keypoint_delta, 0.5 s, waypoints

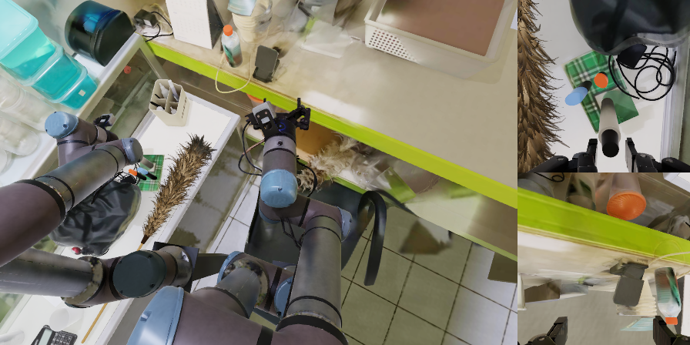R 17 638 404, 5 34 94, -100 0 5, 87. L -560 900 377, 8 99 15, -88 0 47, 32. Camera 1077, -7 95 29, 100 7 0

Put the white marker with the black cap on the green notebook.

R500500500505500500496500500 L517447503504499499496499503
